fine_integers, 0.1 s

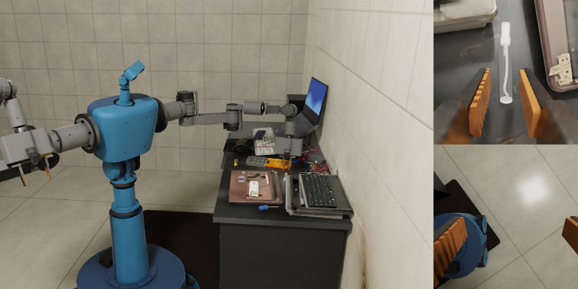R 263 -491 321, 38 -1 -93, -2 -100 0, 68. L 504 639 57, 10 -22 -97, -91 -41 0, 20. Base. Head 36 52. Camera 1409 -947 834, -62 71 -34, 76 66 0
26344,-49143,32113,30759,-222,6009,6800,50435,63947,5697,25079,-16311,3153,1967,0,0,0,6216,8996

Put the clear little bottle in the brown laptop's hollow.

26348,-49140,32114,30759,-229,6010,6800,50396,63915,4696,25057,-16317,3165,2100,-1,0,2,6187,8993
